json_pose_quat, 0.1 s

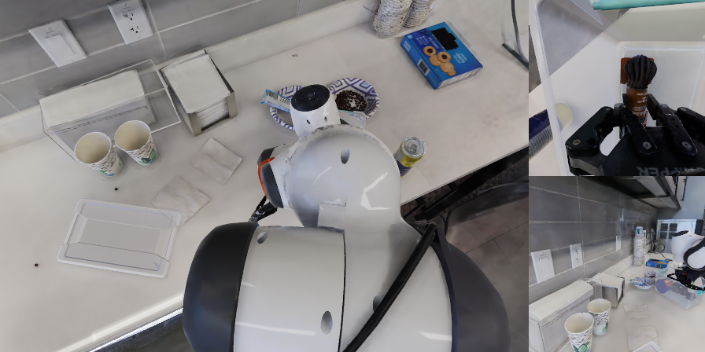R 462 -229 36, -12 -27 -96, 33 90 -29, 32. Camera 159 14 863, 39 -8 -92, -20 -98 0
{"arm": {"position": [0.462, -0.229, 0.036], "rotation": [0.035, -0.177, -0.973, 0.145], "gripper": 0.032}}

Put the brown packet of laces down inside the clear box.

{"arm": {"rotation": [0.027, -0.178, -0.973, 0.144], "gripper": 0.000}}
